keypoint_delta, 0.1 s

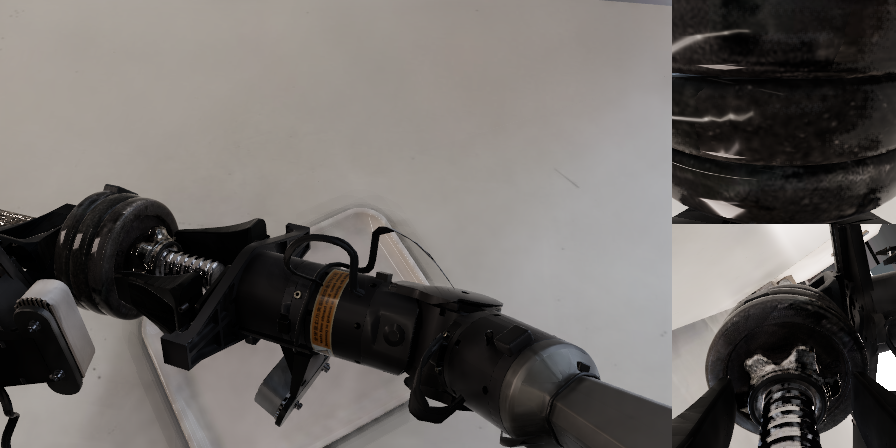R -127 480 228, -91 24 35, -42 -50 -76, 61. L -210 508 272, 41 33 85, 10 91 -39, 23. Camera 647, 0 88 48, 100 0 0

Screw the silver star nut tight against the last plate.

R500500501498499496502505504 L503485502506452516508493494
